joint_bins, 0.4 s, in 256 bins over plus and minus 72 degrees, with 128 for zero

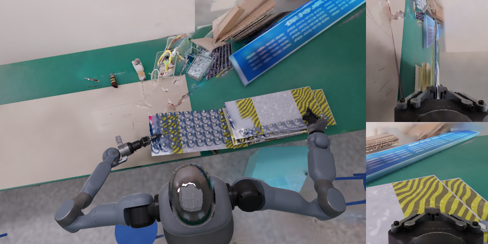R joints -109 22 61 76 78 -6 -4, 433 -776 125, 81 -32 -49, -37 -93 -1, 0. L joints 53 -17 9 -100 -125 41 30, 395 137 170, 31 -94 -15, 1 -16 99, 9. Camera -3 -5 1428, 34 0 -94, -15 -99 -5

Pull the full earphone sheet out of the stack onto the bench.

128 128 128 128 128 128 129 0 83 142 185 146 137 129 165 0
